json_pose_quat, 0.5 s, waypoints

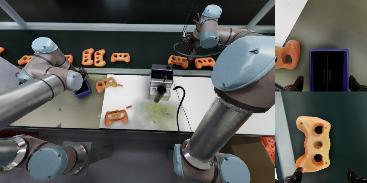R 666 -322 66, 1 0 -100, 98 -21 1, 88. L 420 388 86, 0 0 -100, -47 88 0, 87. Camera 78 -3 757, 40 3 -92, 4 -100 -2
{"right": {"position": [0.666, -0.322, 0.066], "rotation": [0.001, 0.778, 0.628, 0.005], "gripper": 0.088}, "left": {"position": [0.420, 0.388, 0.086], "rotation": [0.001, 0.244, -0.970, -0.001], "gripper": 0.087}}

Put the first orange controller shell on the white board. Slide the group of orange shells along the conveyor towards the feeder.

{"right": {"position": [0.668, -0.268, 0.064], "rotation": [0.000, 0.783, 0.622, -0.002]}, "left": {"rotation": [0.000, 0.244, -0.970, -0.001], "gripper": 0.088}}
